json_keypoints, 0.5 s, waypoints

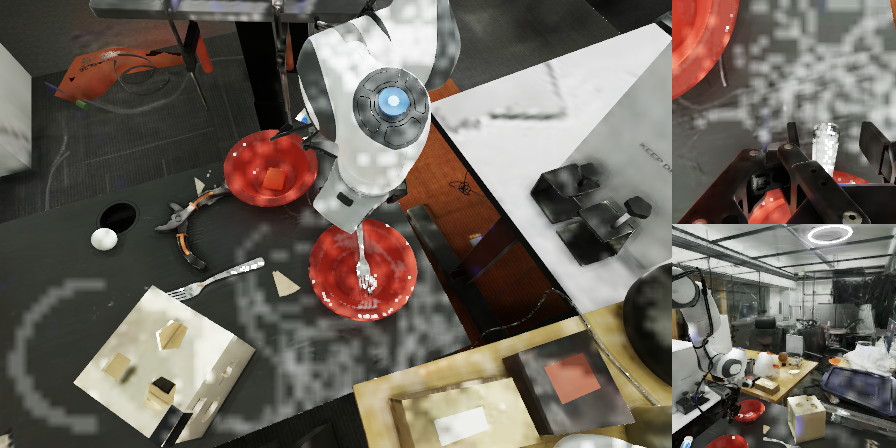R 507 245 54, -28 -3 -96, -13 99 1, 50. Camera 834 207 624, -45 0 -89, -2 100 0
{"arm": {"points": [540.6, 248.8, 169.2, 511.9, 210.5, 53.7, 502.7, 279.8, 54.2]}}

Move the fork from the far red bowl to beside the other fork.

{"arm": {"points": [539.9, 248.0, 169.1, 508.5, 234.0, 53.7, 505.9, 254.0, 53.7]}}
